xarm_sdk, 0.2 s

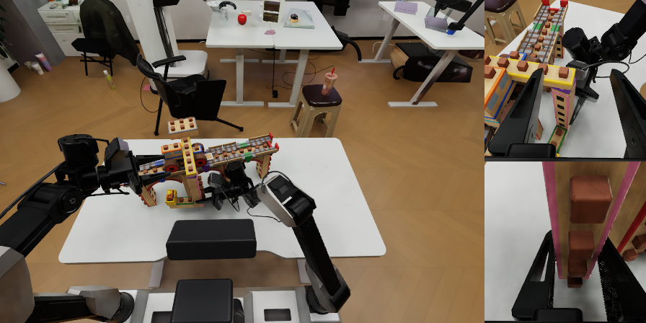R 324 82 86, -3 96 -27, 100 3 -1, 32. L 281 139 336, 41 -88 -22, -91 -42 -2, 56. Camera -86 -54 804, 62 -4 -78, -4 -100 1
right.set_servo_cartesian([323.5, 82.2, 85.8, -178.6, -74.2, 90.4])
right.set_gripper_position(285)
left.set_servo_cartesian([280.7, 139.2, 336.5, -176.0, -77.2, -69.0])
left.set_gripper_position(503)

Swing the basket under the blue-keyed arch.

right.set_servo_cartesian([315.2, 111.8, 86.9, -180.4, -74.3, 91.2])
right.set_gripper_position(257)
left.set_servo_cartesian([280.8, 138.9, 336.3, -176.0, -77.2, -69.0])
left.set_gripper_position(507)
